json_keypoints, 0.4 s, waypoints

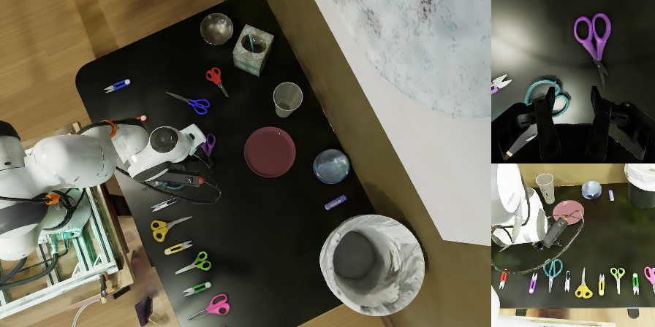R 440 15 101, 3 0 -100, 86 -50 3, 54. Camera 559 -240 1414, 4 12 -99, 93 -37 -1
{"arm": {"points": [435.6, 15.6, 220.6, 407.7, 33.5, 99.5, 471.3, -3.5, 101.7]}}

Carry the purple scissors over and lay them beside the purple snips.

{"arm": {"points": [498.8, 13.7, 160.7, 463.4, 19.3, 40.5, 535.4, 7.5, 40.9]}}
